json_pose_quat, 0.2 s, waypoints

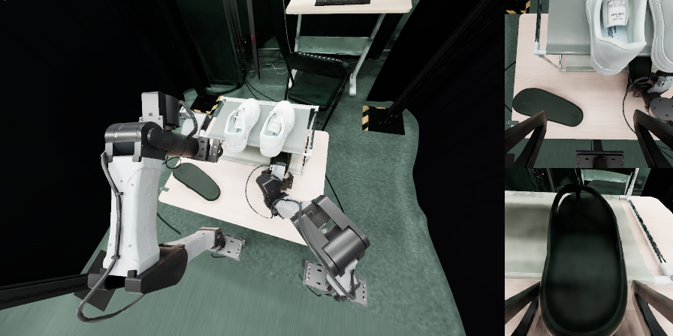R 374 51 28, 88 3 -48, 4 -100 1, 97. L 274 277 316, 50 1 -87, 3 -100 0, 98. Camera 59 3 717, 40 23 -89, 27 -95 -13
{"right": {"position": [0.374, 0.051, 0.028], "rotation": [0.006, -0.860, -0.022, -0.509], "gripper": 0.097}, "left": {"position": [0.274, 0.277, 0.316], "rotation": [0.003, -0.967, -0.012, -0.256], "gripper": 0.098}}

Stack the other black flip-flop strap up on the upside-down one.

{"right": {"position": [0.376, 0.060, 0.032], "rotation": [0.024, -0.860, -0.025, -0.509], "gripper": 0.098}}
